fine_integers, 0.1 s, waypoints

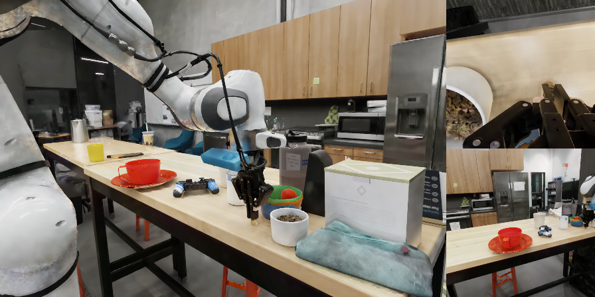R 388 -209 29, 3 -2 -100, 41 91 0, 11. Camera -180 -476 294, 84 51 -15, 51 -86 -4
38757,-20896,2910,6584,30329,-197,1113

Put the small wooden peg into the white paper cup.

38819,-20859,5257,6673,30369,-107,0
